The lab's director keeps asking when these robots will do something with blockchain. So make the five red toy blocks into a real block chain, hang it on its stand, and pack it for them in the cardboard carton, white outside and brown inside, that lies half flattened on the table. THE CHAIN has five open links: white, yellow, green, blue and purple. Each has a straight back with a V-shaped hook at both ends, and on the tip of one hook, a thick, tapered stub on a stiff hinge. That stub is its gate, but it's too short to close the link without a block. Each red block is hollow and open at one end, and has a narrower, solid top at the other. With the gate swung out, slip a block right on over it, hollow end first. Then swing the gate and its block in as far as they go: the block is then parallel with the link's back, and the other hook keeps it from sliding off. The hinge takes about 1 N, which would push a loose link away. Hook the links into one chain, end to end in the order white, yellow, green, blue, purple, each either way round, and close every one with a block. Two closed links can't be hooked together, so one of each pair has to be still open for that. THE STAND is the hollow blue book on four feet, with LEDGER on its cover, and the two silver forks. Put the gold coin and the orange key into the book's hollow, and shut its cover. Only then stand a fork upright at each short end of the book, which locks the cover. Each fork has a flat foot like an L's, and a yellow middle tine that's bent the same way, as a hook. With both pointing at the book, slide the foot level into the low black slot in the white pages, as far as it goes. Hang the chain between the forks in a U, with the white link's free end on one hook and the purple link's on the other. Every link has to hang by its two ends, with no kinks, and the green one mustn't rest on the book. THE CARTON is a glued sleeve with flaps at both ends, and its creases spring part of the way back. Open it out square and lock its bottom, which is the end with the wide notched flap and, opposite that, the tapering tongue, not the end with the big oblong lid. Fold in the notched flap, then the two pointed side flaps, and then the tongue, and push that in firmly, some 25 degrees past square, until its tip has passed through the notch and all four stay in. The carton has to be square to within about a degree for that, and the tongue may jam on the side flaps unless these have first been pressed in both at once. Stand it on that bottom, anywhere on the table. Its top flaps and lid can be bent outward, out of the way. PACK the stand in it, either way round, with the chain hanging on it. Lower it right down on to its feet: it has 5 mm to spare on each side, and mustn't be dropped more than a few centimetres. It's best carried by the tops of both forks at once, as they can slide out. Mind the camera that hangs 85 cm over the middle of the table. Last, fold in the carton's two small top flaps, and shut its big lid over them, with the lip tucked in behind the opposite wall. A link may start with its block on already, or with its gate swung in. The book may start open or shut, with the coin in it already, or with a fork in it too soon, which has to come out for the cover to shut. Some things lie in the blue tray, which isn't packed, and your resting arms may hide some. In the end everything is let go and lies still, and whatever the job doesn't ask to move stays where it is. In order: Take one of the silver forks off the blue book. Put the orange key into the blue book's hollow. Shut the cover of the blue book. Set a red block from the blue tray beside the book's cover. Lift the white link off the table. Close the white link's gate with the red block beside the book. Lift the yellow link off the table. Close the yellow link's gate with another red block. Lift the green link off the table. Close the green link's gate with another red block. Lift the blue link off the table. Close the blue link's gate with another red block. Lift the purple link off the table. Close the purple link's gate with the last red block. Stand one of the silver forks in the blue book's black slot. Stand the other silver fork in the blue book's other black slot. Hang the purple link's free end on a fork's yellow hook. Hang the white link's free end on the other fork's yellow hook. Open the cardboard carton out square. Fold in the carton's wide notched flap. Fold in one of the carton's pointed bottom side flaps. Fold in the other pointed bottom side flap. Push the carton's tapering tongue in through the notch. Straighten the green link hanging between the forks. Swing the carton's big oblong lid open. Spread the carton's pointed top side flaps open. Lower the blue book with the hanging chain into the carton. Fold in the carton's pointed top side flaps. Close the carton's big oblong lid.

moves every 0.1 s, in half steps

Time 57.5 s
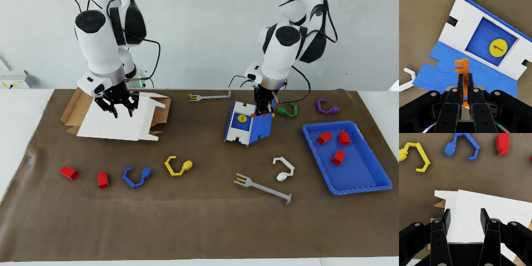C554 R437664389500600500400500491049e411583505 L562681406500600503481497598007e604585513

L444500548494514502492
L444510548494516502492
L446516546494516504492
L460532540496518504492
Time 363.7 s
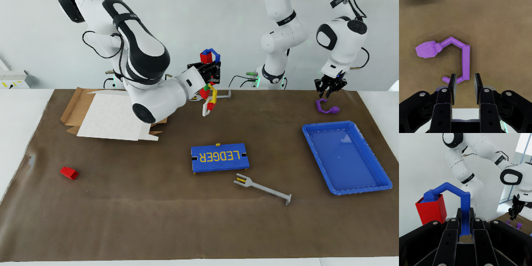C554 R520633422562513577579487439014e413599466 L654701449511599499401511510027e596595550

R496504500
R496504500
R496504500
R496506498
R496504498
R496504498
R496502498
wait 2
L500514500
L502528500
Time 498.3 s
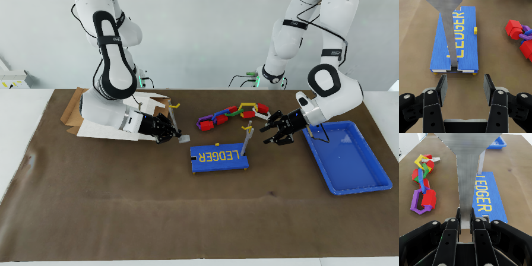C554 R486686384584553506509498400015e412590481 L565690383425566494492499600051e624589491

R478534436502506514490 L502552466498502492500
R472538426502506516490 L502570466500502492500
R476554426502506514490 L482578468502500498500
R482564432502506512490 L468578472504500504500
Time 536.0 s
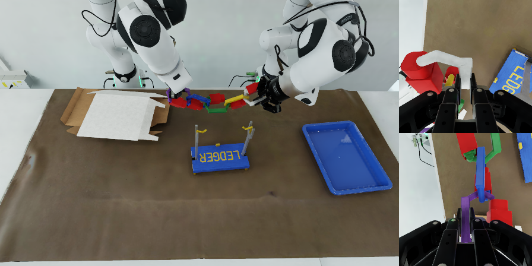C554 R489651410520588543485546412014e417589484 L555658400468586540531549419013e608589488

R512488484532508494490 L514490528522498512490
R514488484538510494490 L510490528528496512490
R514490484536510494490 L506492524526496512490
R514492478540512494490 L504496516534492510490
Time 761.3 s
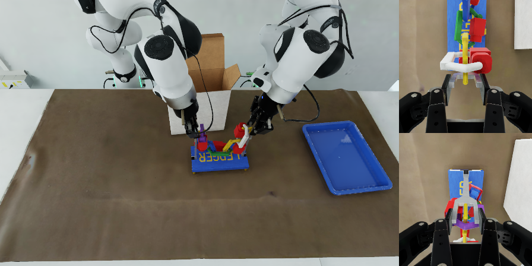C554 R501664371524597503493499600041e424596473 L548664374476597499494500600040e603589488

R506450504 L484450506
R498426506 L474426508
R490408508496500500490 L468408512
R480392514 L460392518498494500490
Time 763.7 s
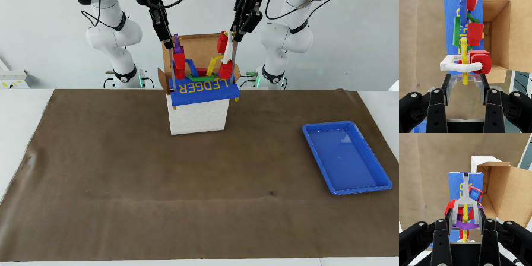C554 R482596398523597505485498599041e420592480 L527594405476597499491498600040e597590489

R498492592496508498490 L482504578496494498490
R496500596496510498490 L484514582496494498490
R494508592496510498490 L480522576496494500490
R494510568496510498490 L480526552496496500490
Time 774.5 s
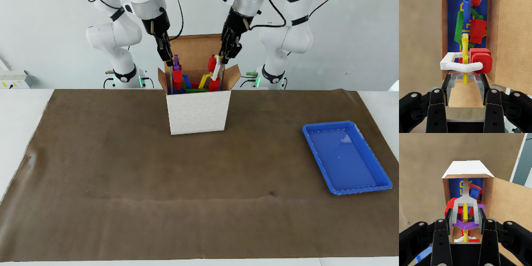C554 R479632421521598503491499600041e410583524 L524633426476597497488500599040e612585523

R508582514 L494582510500504504490
R508582514 L492580512500504504490
R508580514 L492578512500504504490
R508578514 L492576512500504504490
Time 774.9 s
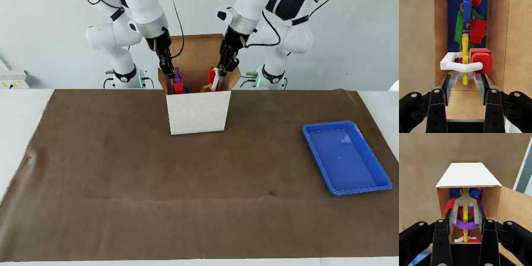C554 R479644421521598503492499600041e409584526 L524645426476597497488500599040e613585524

R508570514 L492568512500504504490
R508562512 L492560510500504504490
R508538512 L492536510500504504490
R506528512 L492526510500504504490
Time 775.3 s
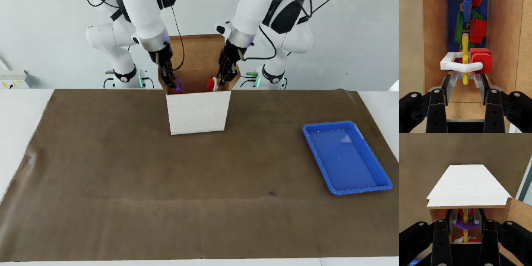C554 R479656422521598503492499600041e410584526 L524658427476597497487500599040e613585524

R506522510 L492520508500504504490
R506512510 L492510508500504504490
R506514510498494500490 L490510508500506504490
R506512510498494500490 L490510508500506504490
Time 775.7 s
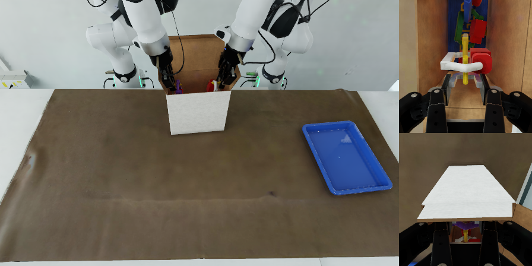C554 R479660422521598502492499600041e410584526 L524661427475597497487500599040e613585524

R506510510498494500490 L490506508500506504490
R506510508500494498490 L490506508500506502490
R506510508500494498490 L490506508500506502490
R506510508500494498490 L490506506500506502490
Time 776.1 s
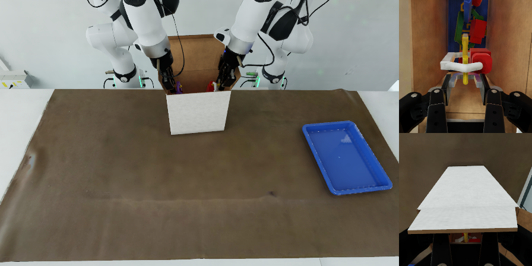C554 R479662422521598502493499600041e410584526 L524664427475597497487500599040e613585524

R506510506498494498490 L490506506500506502490
R506514508498492500490 L492512506500506502490
R506514508500492500490 L492512506500506502490
R508510508500492500490 L492512506500506502490
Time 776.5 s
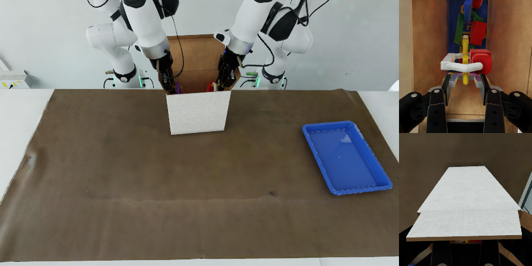C554 R479663422521598502493500600041e410584527 L524664427474597496487500599040e613585524

R508508510500492500490 L492510508500506502490
R508508510500492500490 L492510508500506502490
R508508510500492500490 L494510508500506502490
R508508510500492500490 L494510508500508502490
R508508510500492500490 L494510508500508500490
R508508510500492500490 L494510508500508500490
R508508510500492500490 L494510508500508500490
R508508510500492500490 L494510508500508500490
R508508510500492500490 L494510508500508500490
R508508510500492500490 L494510508500508500490
R508508510500492500490 L494510508500508500490
R508508510500492500490 L494510508500508500490
R504504506500496500490 L498506502500504500490
R500500502500498500490 L500502498500502500490
R500500502500498500514 L500502498500502500514
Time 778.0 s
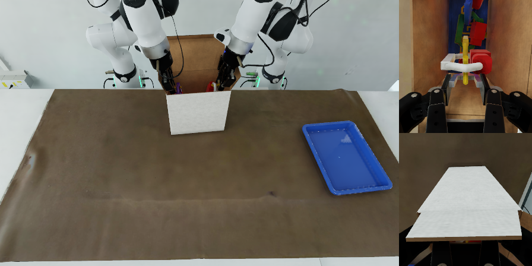C554 R479663422522598501493500600041e410584527 L524664427474596496486500599040e613585525

R500500502500498500513 L500504498500502500513
R500500502500498500513 L500504498500502500513
R498502504500498500508 L502504498500502498508
R494504506 L506504500
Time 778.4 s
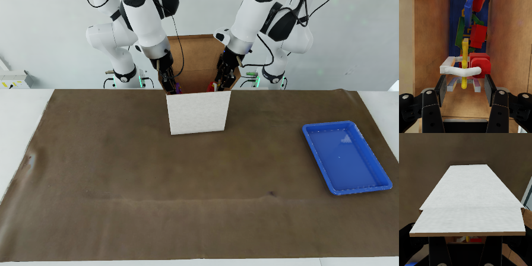C554 R480663421523597500493501600054e410584527 L523664427473596495486501599053e613585525

R494504506 L508506500
R494504506 L508506500
R494504506 L510504500
R494504508 L510504500
R494504508 L510504500
R494504506 L510504500
R494504506 L510504500
R494502506 L510504500
R494492506 L510494500
R494480506 L508480500
R494460506 L508460500
R494444506 L508440498
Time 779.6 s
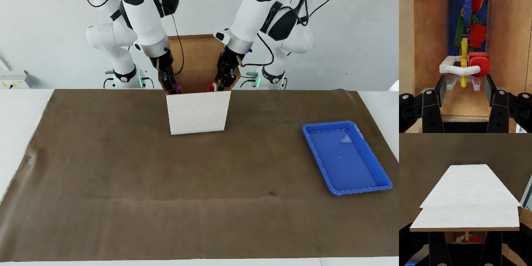C554 R480661422523597500493502600054e410584528 L523662427473596496486500599053e613585525

R490418504 L512414498
R486402500 L518396500
R474388496 L528382500
R466382492 L538376498
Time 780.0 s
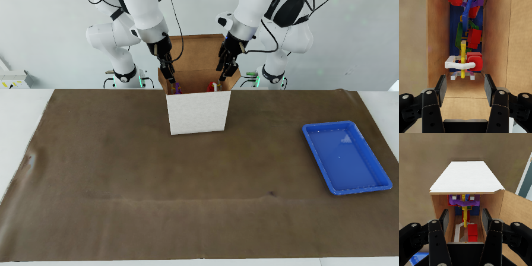C554 R480650423524597500492502600054e409584530 L523651428473596497488500599053e614585526

R446400488506500500460 L562394496500500498460
R430422484506498498460 L578416494500502498460
R434452484504498498460 L572448494500502498460
R432478484504496498464 L574474498500504496464
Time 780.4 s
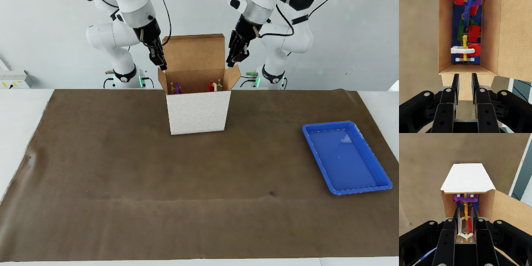C554 R472636421526596501492502600017e408584530 L532637427471596497488500599015e616586530

R436494488504496500480 L568490500500504496480
R440500492504494500488 L566498502500504496488
R444504496504496500500 L564504502
R456504500 L552504504
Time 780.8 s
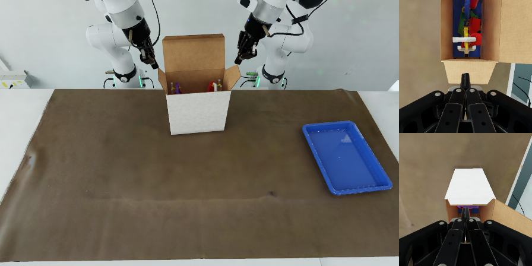C554 R466635419528596501491501600000e407584530 L538636427471596498488499599000e618586531

R460508502 L546506506
R464510504 L542506506
R462510504 L542506506498504496500
R462512504 L544506506
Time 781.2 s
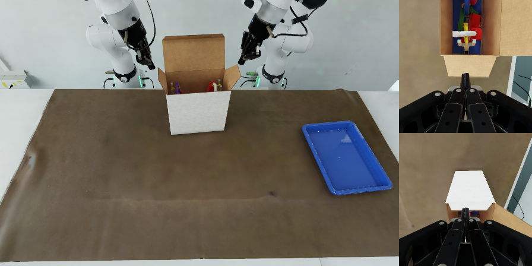C554 R463636419528596501492501600000e407584531 L541637427471596498489499599000e619587533

R460512504 L544506506
R460512504 L544506506
R464510504 L540506506
R470508506 L534504506
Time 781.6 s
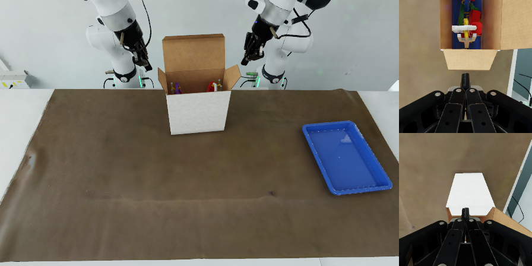C554 R461637418529596502492501600000e407585531 L544637428471596498489499599000e620587534

R474508506 L530502504
R478506506 L526500504
R478506506 L524500502
R478506504 L524500502
R478506504 L524500502
R478506504 L524500502
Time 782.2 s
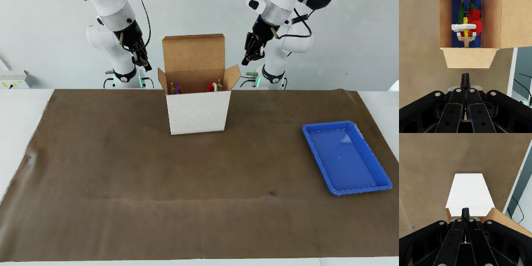C554 R460637418529596502492501600000e407585531 L545638428471596498489499599000e620587535

R478506504 L524500502
R478506504 L520500504
R480506504 L514500504
R484504502 L506500502
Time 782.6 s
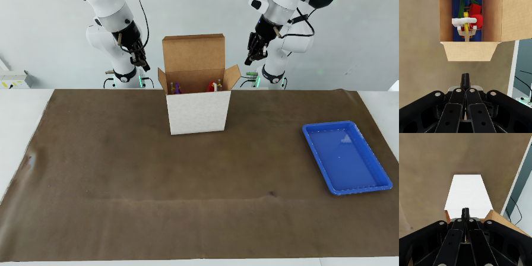C554 R459637419529596503491500600000e407585531 L547638428472596498490500599000e621588536

R490502502
R492502500
R494502500
R494502500
R494502500
R494502500
R494502500
R494502500
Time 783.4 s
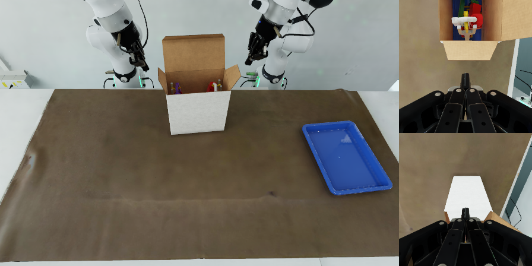C554 R458637419528596503491500600000e407585531 L547638428473596497490500599000e621588536

hold
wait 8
R500514500 L500514500
R500530500 L502530500
R500546500 L500546500
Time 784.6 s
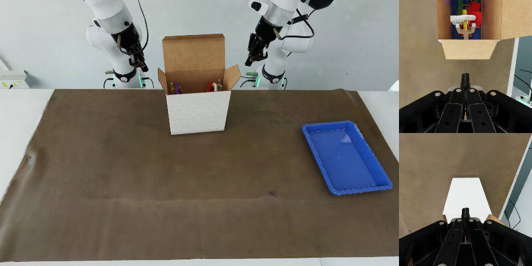C554 R457640420527596504490499600000e407585532 L548640429473596499490499600000e621588536

R504556496 L498556498
R518552498 L482552494
R534542500 L468544492
R556526502 L446526492
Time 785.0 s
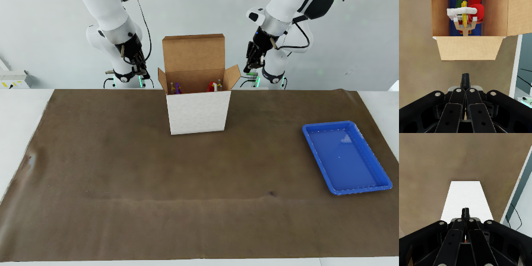C554 R458647420525597504489498599000e407585532 L547647429474597499491499600000e621588536

R572512504 L428514490
R584504504498502494500 L414508486
R590500502500504494500 L406506482500494504500
R592502500502506492500 L402504478502494504500
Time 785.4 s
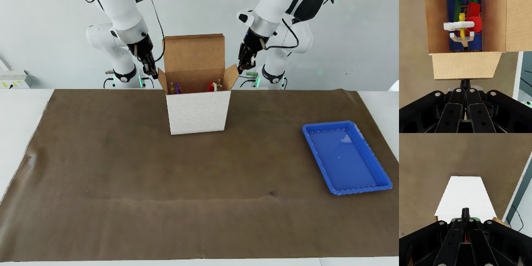C554 R466649422523597502487501599000e408585532 L540649429475597497493502600000e619587534

R592502498502506490500 L402502476504492506500
R588508494504506490500 L406504476504492506500
R584512492506506490500 L414508476504492506500
R572512490506506490500 L426508480504494506500
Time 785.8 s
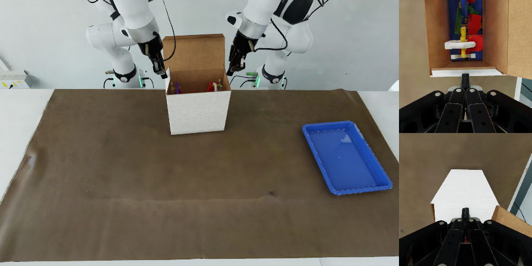C554 R473650423523597501488502599000e409585532 L532651428476597497493502600000e616586530

R568512490506504490500 L434510482504494506500
R564512490506504490500 L440508482504494506500
R562512490506506488500 L442508482504492508500
R560512490506506488500 L444508484504492508500
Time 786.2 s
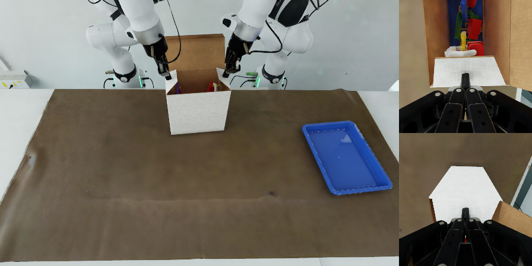C554 R477651423523597501487502599000e409585531 L528652427476597497493502600000e615585527

R558514490506506488500 L444510484504492508500
R556514492506506490500 L444512486504492506500
R556516492508506490500 L444514486504492506500
R552514494508506490500 L448510486504492506500
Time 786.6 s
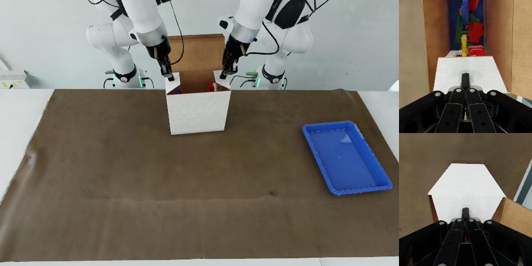C554 R479653423523597501488502599000e410584530 L526654427475597496493502600000e614585526

R548512494508506490500 L454508488504494506500
R544508492506506490500 L460504488504494506500
R542506492506506490500 L462502488504492506500
R540506492506506490500 L464502488504492506500
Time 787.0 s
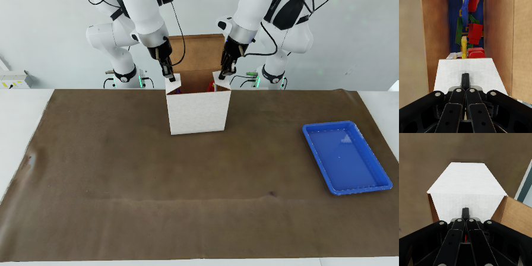C554 R480653423523597501488502599000e410584529 L525654427475597496493502600000e613585525

R538506492506506490500 L464502488504492506500
R538506492506506490500 L464502488504492506500
R538506492506506490500 L464502488504492506500
R538506492506506490500 L464502488504494506500
R538506492506506490500 L468504490504494506500
R532506494506504492500 L478504492504496504500
